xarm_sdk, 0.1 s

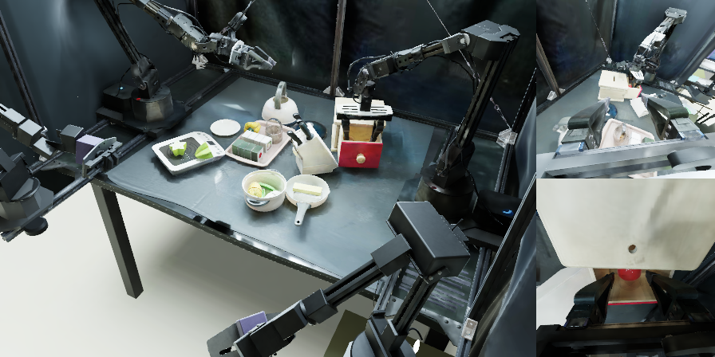R 106 -207 71, 1 0 -100, 41 -91 0, 56. L 117 90 241, 27 -95 -18, -91 -31 28, 59. Camera -948 -481 799, 68 37 -63, 48 -88 0
right.set_servo_cartesian([106.3, -207.0, 70.8, 180.0, -0.5, 24.4])
right.set_gripper_position(804)
left.set_servo_cartesian([116.7, 89.6, 240.9, 122.4, -70.9, -15.0])
left.set_gripper_position(850)

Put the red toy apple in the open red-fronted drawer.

right.set_servo_cartesian([105.3, -208.2, 74.1, 179.4, 0.2, 24.4])
right.set_gripper_position(798)
left.set_servo_cartesian([116.7, 89.6, 241.0, 122.3, -70.9, -14.9])
